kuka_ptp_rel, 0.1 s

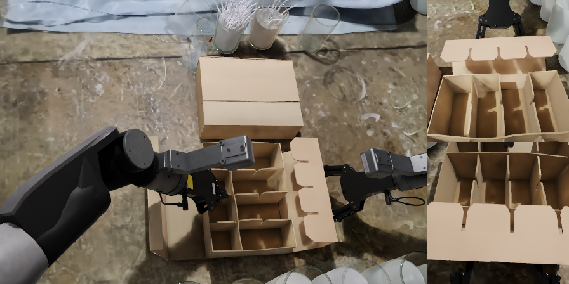R joints 61 64 -94 -79 41 -10 53, 391 -206 60, 3 71 -71, 100 -5 0, 70. L joints -56 40 83 -85 -33 15 -46, 408 1 72, -2 -70 -72, -100 4 -1, 1. Camera 163 192 859, 40 -21 -89, -14 -97 17

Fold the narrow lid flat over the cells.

R: PTP_REL {A1 0.25, A2 0.05, A3 0.10, A4 -0.64, A5 0.04, A6 0.55, A7 -0.08}
R: GRIP(70.4)
L: GRIP(0.0)
